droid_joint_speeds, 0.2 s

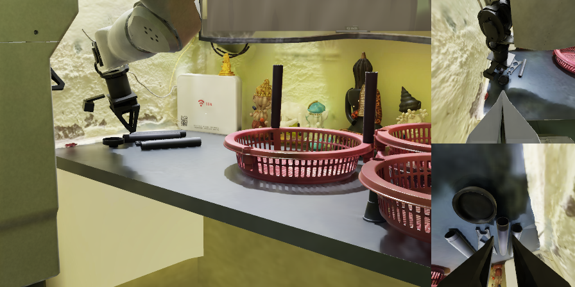R joints -42 4 82 66 62 -10 77, 491 245 44, 27 -3 -96, 45 89 10, 32. L joints -57 4 4 -133 5 10 0, 286 244 169, 92 -2 -39, -2 -100 -1, 0. Camera -417 -956 293, 70 68 -19, 70 -72 0

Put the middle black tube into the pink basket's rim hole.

[0.01, 0.05, 0.01, -0.12, 0.00, 0.02, -0.09, 0.64, 0.00, 0.00, 0.00, 0.00, 0.00, 0.00, 0.00, 1.00]
